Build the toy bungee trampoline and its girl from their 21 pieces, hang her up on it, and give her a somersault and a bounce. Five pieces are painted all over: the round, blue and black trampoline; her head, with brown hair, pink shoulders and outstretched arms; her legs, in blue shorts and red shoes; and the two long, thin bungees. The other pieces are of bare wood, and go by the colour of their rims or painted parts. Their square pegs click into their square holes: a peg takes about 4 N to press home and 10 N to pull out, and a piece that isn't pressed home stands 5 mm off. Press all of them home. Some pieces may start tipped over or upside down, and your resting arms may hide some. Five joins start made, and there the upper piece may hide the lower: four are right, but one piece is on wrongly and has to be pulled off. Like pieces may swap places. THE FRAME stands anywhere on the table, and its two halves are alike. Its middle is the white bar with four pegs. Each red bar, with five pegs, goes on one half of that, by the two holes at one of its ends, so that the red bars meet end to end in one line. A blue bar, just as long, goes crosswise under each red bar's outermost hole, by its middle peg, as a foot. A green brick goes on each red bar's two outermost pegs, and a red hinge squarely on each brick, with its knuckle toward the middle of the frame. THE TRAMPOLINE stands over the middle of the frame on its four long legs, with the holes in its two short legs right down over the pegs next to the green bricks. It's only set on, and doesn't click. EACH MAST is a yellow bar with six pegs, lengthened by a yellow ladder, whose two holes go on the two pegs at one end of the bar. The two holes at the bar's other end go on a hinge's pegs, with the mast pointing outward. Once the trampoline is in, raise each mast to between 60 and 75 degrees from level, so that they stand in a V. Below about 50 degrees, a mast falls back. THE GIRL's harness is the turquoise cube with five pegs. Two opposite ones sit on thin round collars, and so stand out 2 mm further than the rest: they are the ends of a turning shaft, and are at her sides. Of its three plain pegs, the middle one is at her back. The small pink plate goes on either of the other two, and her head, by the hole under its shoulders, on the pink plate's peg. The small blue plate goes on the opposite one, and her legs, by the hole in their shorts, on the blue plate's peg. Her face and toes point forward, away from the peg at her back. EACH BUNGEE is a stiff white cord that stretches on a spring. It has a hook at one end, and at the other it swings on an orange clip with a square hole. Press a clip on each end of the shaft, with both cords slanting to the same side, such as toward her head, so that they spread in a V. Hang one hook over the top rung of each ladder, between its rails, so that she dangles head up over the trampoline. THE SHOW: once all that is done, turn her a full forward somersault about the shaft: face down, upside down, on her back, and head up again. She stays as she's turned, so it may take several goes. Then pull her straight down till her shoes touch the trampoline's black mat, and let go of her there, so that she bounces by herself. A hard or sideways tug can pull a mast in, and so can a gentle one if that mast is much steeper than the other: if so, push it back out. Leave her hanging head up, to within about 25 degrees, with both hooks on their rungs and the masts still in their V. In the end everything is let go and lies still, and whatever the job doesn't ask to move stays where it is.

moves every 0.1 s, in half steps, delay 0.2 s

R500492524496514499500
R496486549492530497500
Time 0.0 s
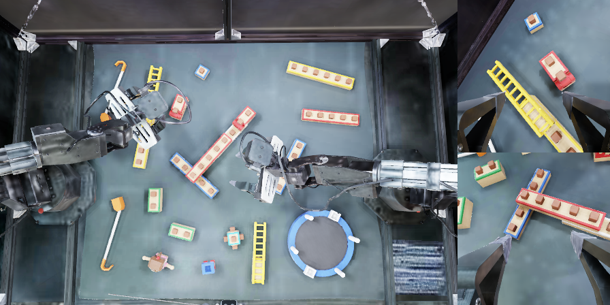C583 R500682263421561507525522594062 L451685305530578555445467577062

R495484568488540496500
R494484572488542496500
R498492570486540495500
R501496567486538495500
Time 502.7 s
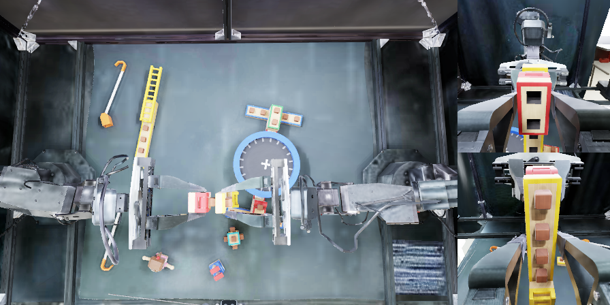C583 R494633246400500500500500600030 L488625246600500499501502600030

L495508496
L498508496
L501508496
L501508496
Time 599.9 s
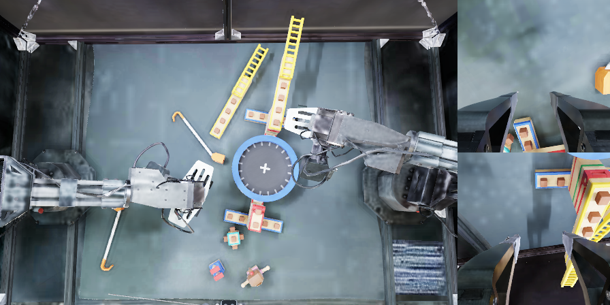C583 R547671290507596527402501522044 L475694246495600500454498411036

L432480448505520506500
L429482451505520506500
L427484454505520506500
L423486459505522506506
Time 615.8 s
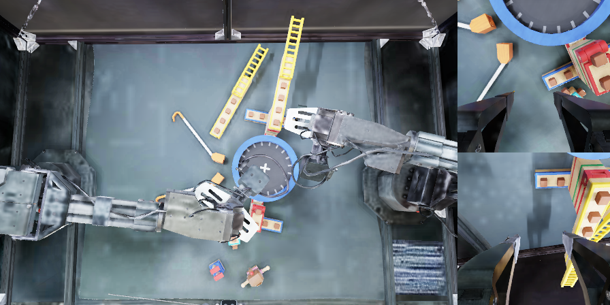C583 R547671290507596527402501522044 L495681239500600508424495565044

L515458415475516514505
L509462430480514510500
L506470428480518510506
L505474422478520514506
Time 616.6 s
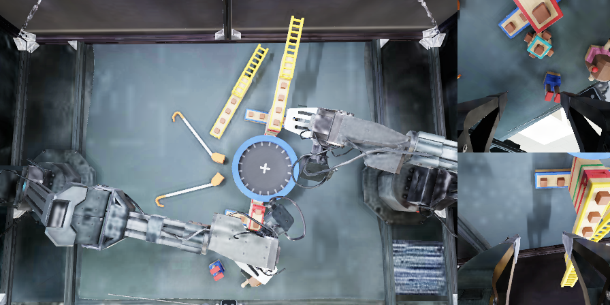C583 R547671290507596527402501522044 L497678217476596487435494575057

L492516447481520509500
L494512461488514503500
L497510470491510499500
L499504477494506495500
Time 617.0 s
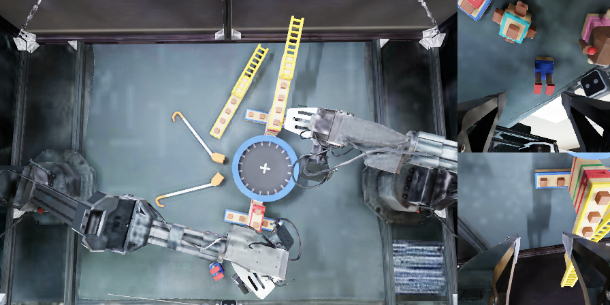C583 R547671290507596527402501522044 L495687205461590480446495584060

L498504479494506495500
L499498482494506495500
L499496482495506496500
L500492483495504496500
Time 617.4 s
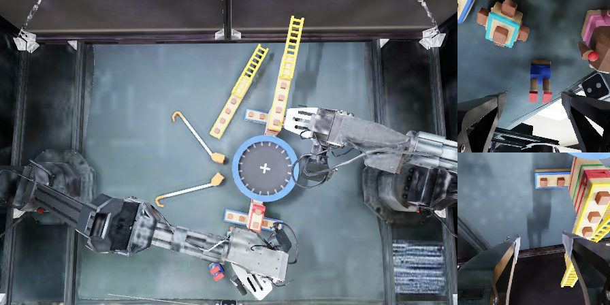C583 R547671290507596527402501522044 L494692203459589480449496586060

L500492483494504495500
L500490483494506495500
L500490483494506495500
L501484486495504496500
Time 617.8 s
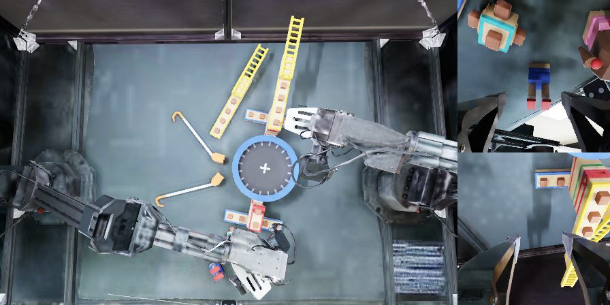C583 R547671290507596527402501522044 L494695202457588480449495586060

L502478487495504494500
L504474488495504494500
L504472488496504492500
L504472488496502492500
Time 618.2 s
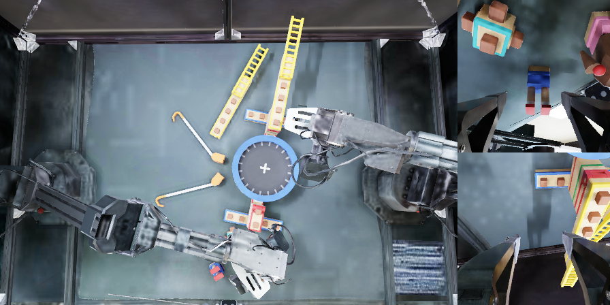C583 R547671290507596527402501522044 L493697202456587479450495587060

L504472488496502492500
L504472488495504494500
L504468488496504492500
L505468489496504492500
L505470489496502492500
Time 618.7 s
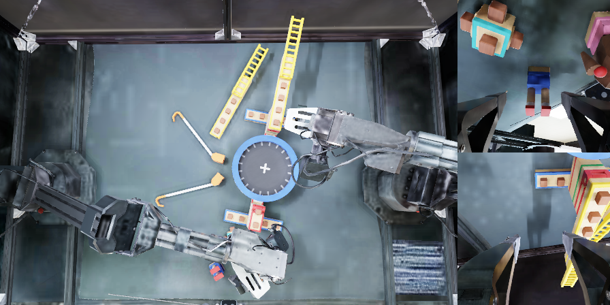C583 R547671290507596527402501522044 L493697202456587479450495587060

L505470489496502492500
L505470489496502492500
L505470489496504492500
L505470489496504492500
L505470489496502492500
L504472491496502492500
L504474491496502492500
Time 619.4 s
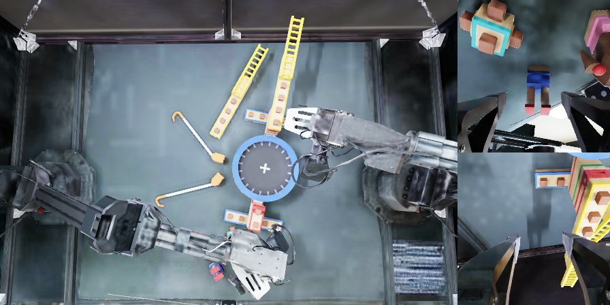C583 R547671290507596527402501522044 L493697202456587480450495587060

L504472491496502492500
L504470491496504492500
L504468491496502492500
L504468491497502493500
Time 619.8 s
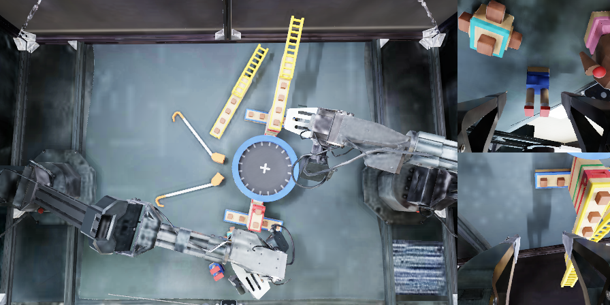C583 R547671290507596527402501522044 L493698202456587479450495587060

L504468491497502493500
L504470491496502492500
L506470492496502492500
L506470492496502492500
L503470492497502493500
L503470492497502493500
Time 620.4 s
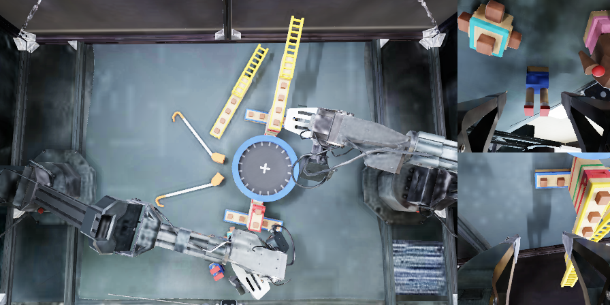C583 R547671290507596527402501522044 L493697201456587479450496587060

L504470491496502492500
L504470491496502492500
L503470492495502494500
L503468492496502492500
L503468492496502492500
L505468494497502493500
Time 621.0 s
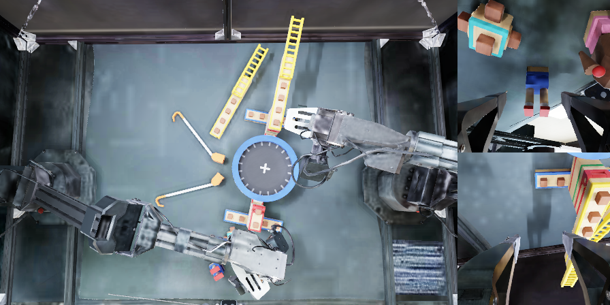C583 R547671290507596527402501522044 L493698201456587479450496587060

L505466494497502493500
L506468492496502492500
L506472492496502492500
L506470492496502492500
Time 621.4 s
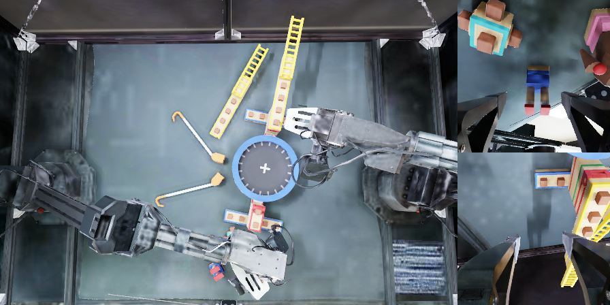C583 R547671290507596527402501522044 L493697201456587479451495587060

L506470492496502492500
L506470492497502493500
L506470492497502493500
L506472492496502492500
L506476492496502492500
L505476494497502493500
L503474492496502495500
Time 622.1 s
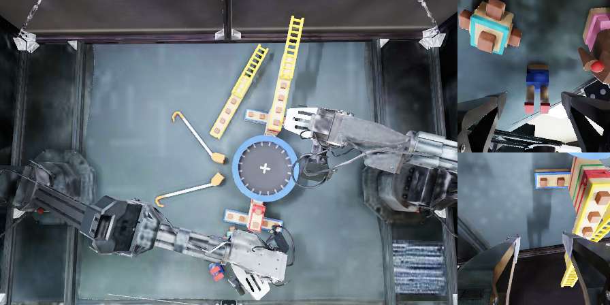C583 R547671290507596527402501522044 L493697201456588479451496587060

L503474492496502495500
L503476492496502495500
L505476494497502493500
L506476492497502493500
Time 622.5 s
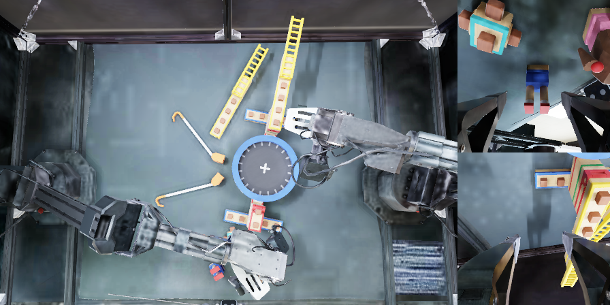C583 R547671290507596527402501522044 L493697201456587479451496587060

L505476494497502493500
L506474492496502492500
L506476492497502493500
L503476492496502495500
L503476492496502495500
L505476494497502493500
L505476494497502493500
L497494488497502493500
L489512482496502495500
L484516478495502494500
L485510479496502492500
L489502482496502492500
L497492488497502493500
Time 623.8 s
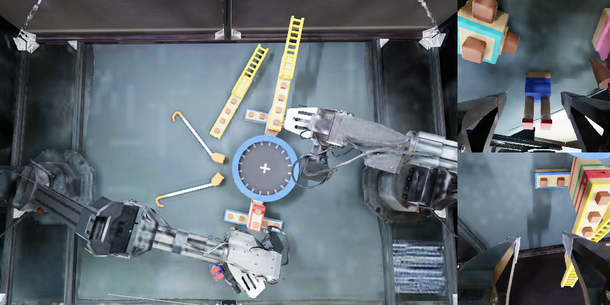C583 R547671290507596527402501522044 L490703200455587479451496587060

L499492492497500493500
L497494493497500493500
L495492489496502495500
L495494489
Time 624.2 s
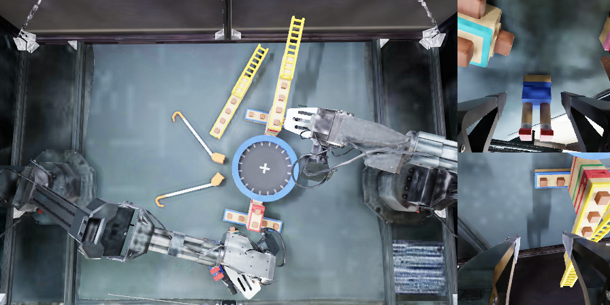C583 R547671290507596527402501522044 L489706199457588479451496587060

L495494486
L495494486
L497488488496502495500
L503482490496502495500
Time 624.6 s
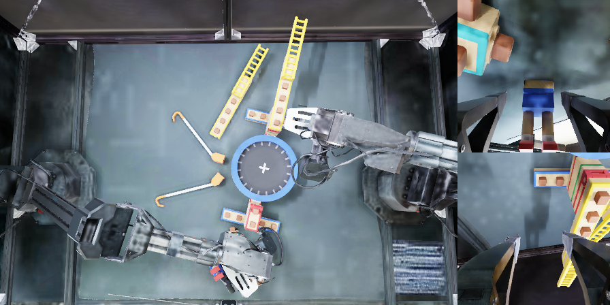C583 R547671290507596527402501522044 L487709199457588479451496587060

L503480490496502495500
L504478491497502493500
L503480490
L503480490
L504480491
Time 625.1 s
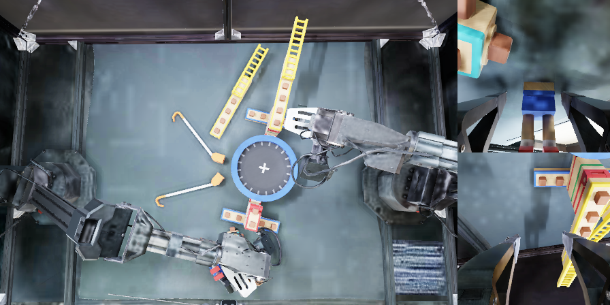C583 R547671290507596527402501522044 L487710198457588479451497587060

L504478491
L501480491
L504480491
L504478491
L504478491
L504478491
L504478491
L504478491
L504478491
L504478491
L503480492
L505480494
L505480496
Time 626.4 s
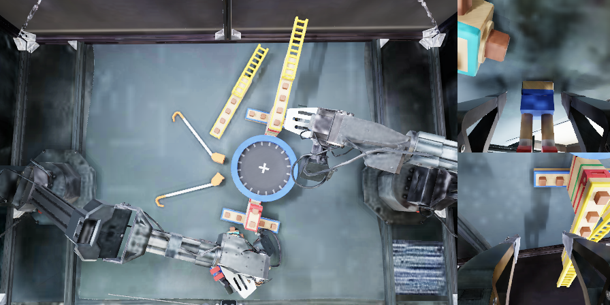C583 R547671290507596527402501522044 L487710198457588479451497587060

L505480496
L505480496
L505480496
L506480495
L506480495
L504484495
L504486495
L505486496
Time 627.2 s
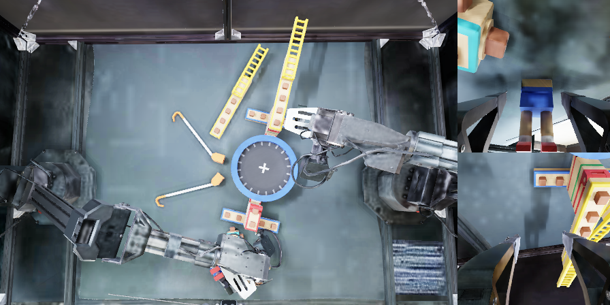C583 R547671290507596527402501522044 L487709198457588479451497587060

L502488497
L502488497
L505488496
L504486495
L502488497
L505488496
L504486495
L504488495
L505488496
L505488496
L505488496
L505488496
L504488495
L505488496
L502490497
L504492498
L503492500
L504494498
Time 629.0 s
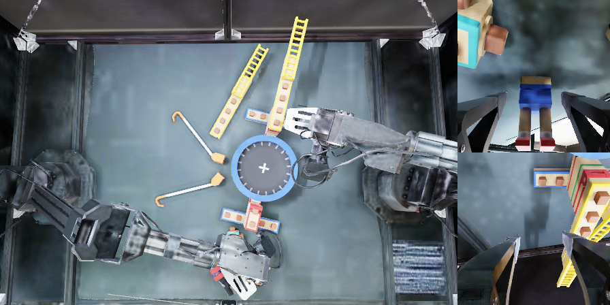C583 R547671290507596527402501522044 L487708197458588479451498587060

L501494498
L501494498
L501494498
L501496498
L501496498
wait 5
L500498500500500500460
L500500500499500502460
L502500501500500500460
L502500501500498500470
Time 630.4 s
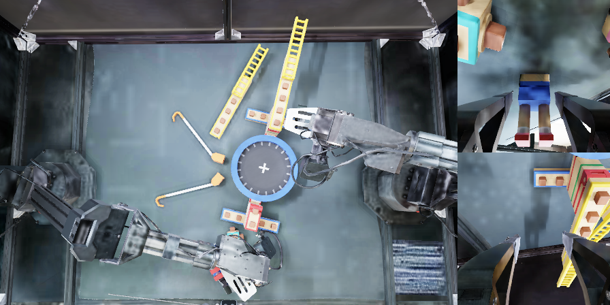C583 R547671290507596527402501522044 L487707197459588479451498587046

L503502500500498500470
L502500501500500500470
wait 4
L500472503
L496440505
L495426506
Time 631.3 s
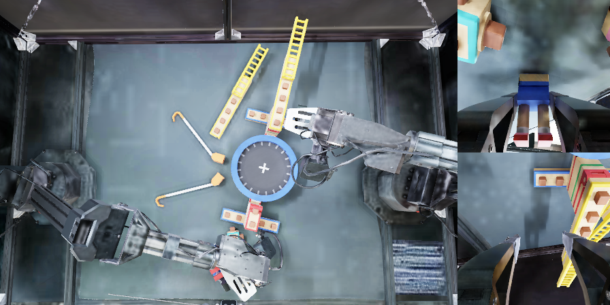C583 R547671290507596527402501522044 L487707197458588478452498587030

L489420509
L482422514
L479428515
L472434522
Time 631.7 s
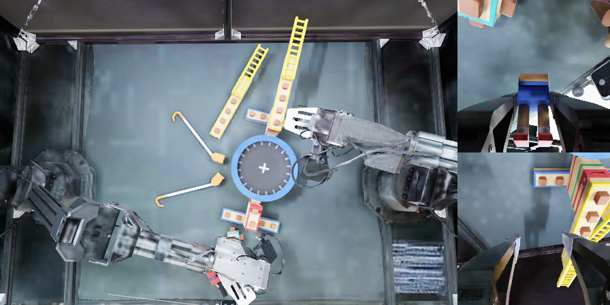C583 R547671290507596527402501522044 L485694198459589479453499588030

L466436527
L466440530
L460442531
L454446533
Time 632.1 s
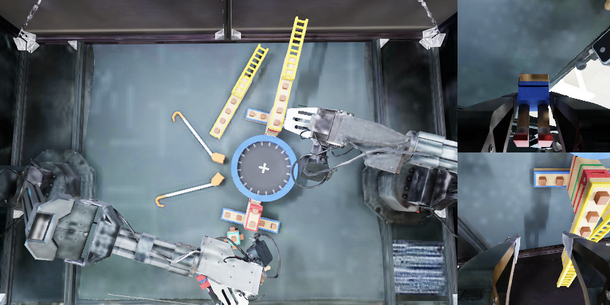C583 R547671290507596527402501522044 L481681200460589479453500588030

L454452533
R478488486502498501500 L450460535
R454474471502494501500 L446466537
R438466460500490500500 L443468538
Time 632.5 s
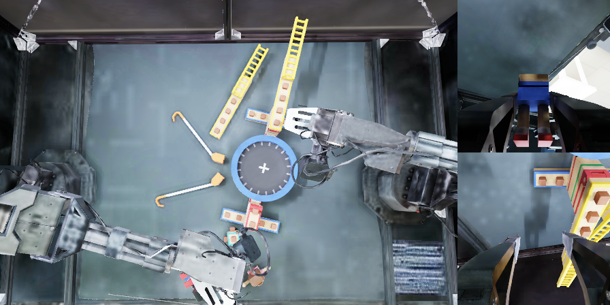C583 R547670290507596527402501522044 L473670205460589478453500588030

R434474452499490502500 L439480537
R433484449499492502500 L435490539
R432488443499490502500 L433496538
R454492461500492500500 L456504527
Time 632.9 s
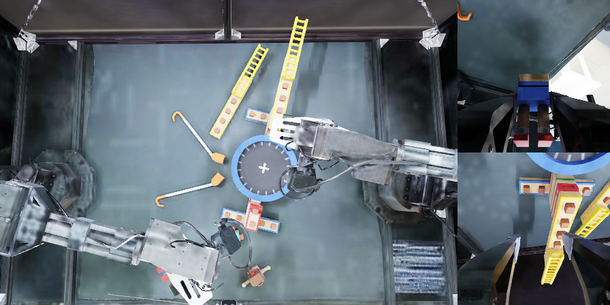C583 R537666284505596528402500518044 L463663210460589478452500588030

R458496459500494500500 L457518525
R452498450497494500500 L448532527
R441498438499490502500 L438536531
R460498453499492502500 L459530522
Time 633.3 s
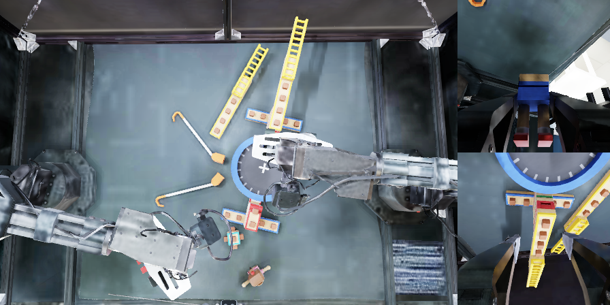C583 R528665277504596528401500513044 L453662215460589478452500588030

R464500451500494500500 L470546518501496506490
R460502443500494500500 L474566516503498507490
R452504430499492502500 L471580516503498507490
R466502448499492502500 L480560510503498507490
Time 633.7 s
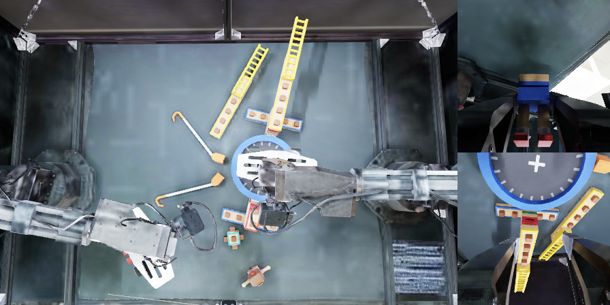C583 R521666269503596527400500509044 L446665218461589478452501588030

R470504449499494502500 L489534509501498506490
R466506441499494502500 L495520506
R460508426499492502500 L497516508501498506490
R474504444499492502500 L496516505503498507490
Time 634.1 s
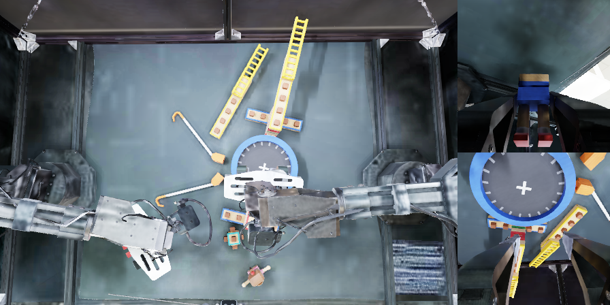C583 R514667259502596527400500505044 L443673219461589478452501588030

R476506445499494502500 L496516505503498507490
R473510438499494502500 L498516506501498506490
R469516423499492502500 L498514503501498506490
R481508441499494502500 L496514505503498507490
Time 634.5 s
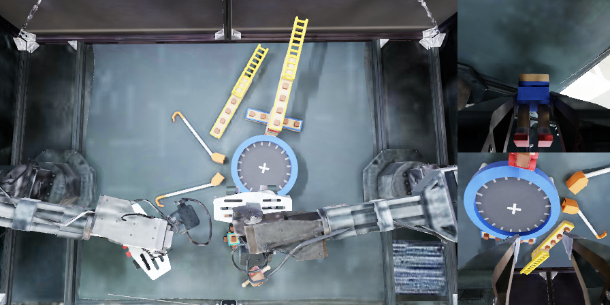C583 R509670249501596527400501501044 L443673219461589478452501588030

R484510441499494502500 L496516505503498507490
R480514436499494502500 L496516505501498506490
R478520425499492502500 L498514503501498506490
R486512441499492502500 L496516505503498507490
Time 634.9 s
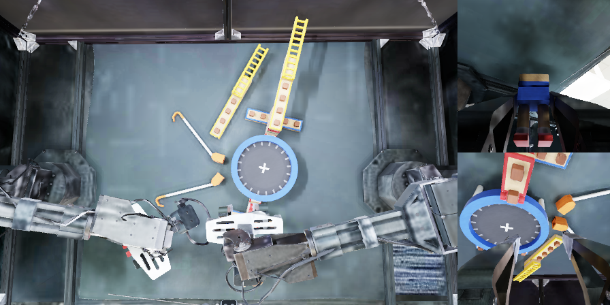C583 R505673240500596527400501498044 L443673219461589478452501588030

R490516443499494502500 L498514503503498507490
R487522439499494504500 L498514503503498507490
R488528432499494502500 L496516505503498507490
R490518443499494502500 L496516505501498506490
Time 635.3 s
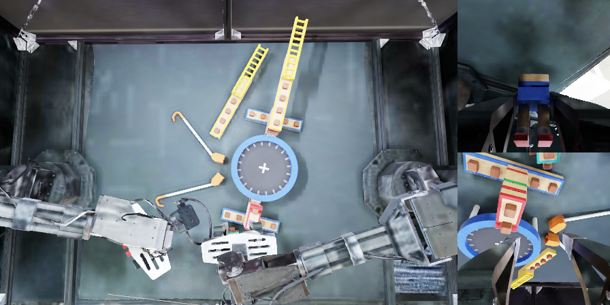C583 R503677230500596527400502494044 L443673219461589478452501588030

R492520460 L498516503
R494520471499496504500 L498514503503498507490
R495520476 L498514503503498507490
R496518478 L498514503503498507490
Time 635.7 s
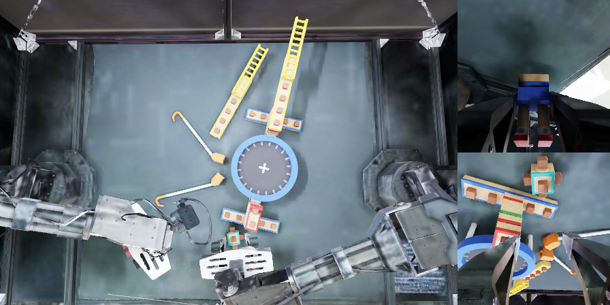C583 R501684221499596527400502491044 L443673219461589478452501588030

R501518481 L499516504501498506490
R503514485 L499516504
R502510487 L499516504503498507490
R502510487500498500500 L498514503503498507490
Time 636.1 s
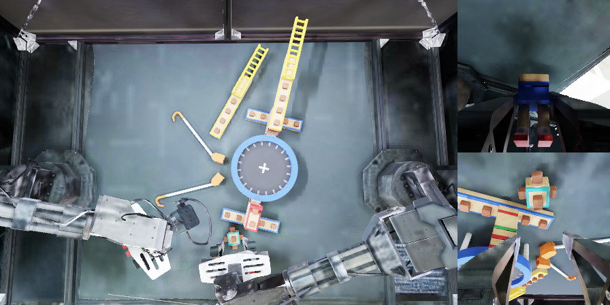C583 R500687218498596527401501490044 L443673219461589478452501588030

R503512485 L498514503503498507490
R501510486 L499516504503498507490
R501504488 L499516504
R501498491 L498516503
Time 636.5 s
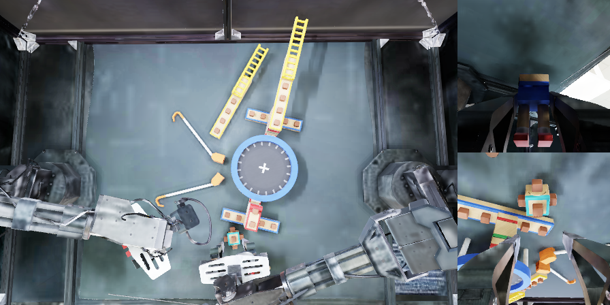C583 R500691217498596527401501489044 L443673219461589478452501588030

R502492494 L498516503501498506490
R502492494 L498516503501498506490
R502492494 L499516504503498507490
R502492494 L498514503503498507490
R502492494 L498514503503498507490
R502492494 L499516504503498507490
R502492494 L499516504
R501492496 L498516503
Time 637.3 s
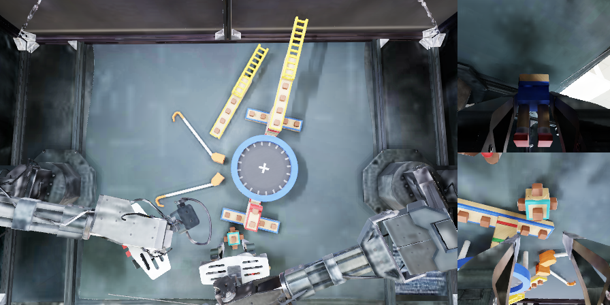C583 R500692216498596527401502489044 L443673219461589478452501588030

R501494498 L498516503501498506490
R500492500 L498516503501498506490
R500494500 L499516504503498507490
R500494500 L498514503503498507490
R500494500 L498514503503498507490
R500494500 L499516504503498507490
R500492500 L499516504
R500494500 L498516503
R500494500 L498516503501498506490
R500494500 L498516503501498506490
R500496500 L499516504503498507490
L498514503503498507490
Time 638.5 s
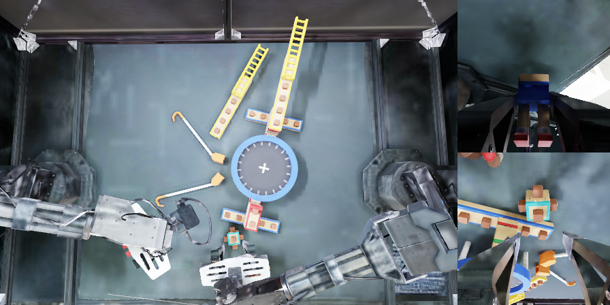C583 R500691216498596527401501489044 L443673219461589478452501588030

L498514503503498507490
L498516503503498507490
L499516504
R502516501 L499516504501498506490
R503530502 L498516503
R503536502 L498516503503498507490
R502534504 L498514503503498507490
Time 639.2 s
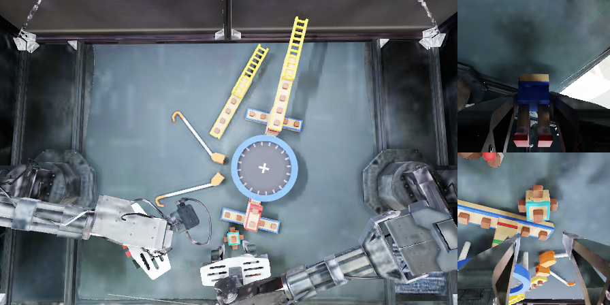C583 R500691216498596527401501489044 L443673219461589478452501588030

R501532506 L496516505503498507490
R501530506 L498516503503498507490
R500530507 L498516503503498507490
R500532510 L498516503501498506490
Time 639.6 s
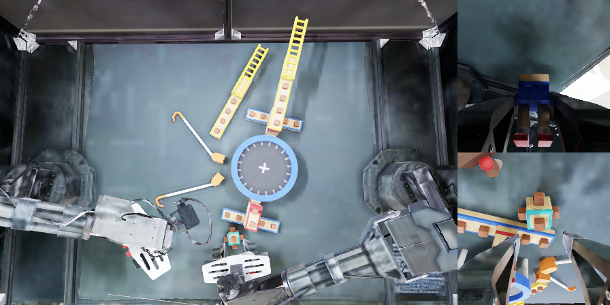C583 R500695216496596527401499488044 L443673219461589478452501588030

R500534510 L498516503501498506490
R500534510 L498514503503498507490
R500530510 L496514505503498507490
R502522511 L496516505503498507490
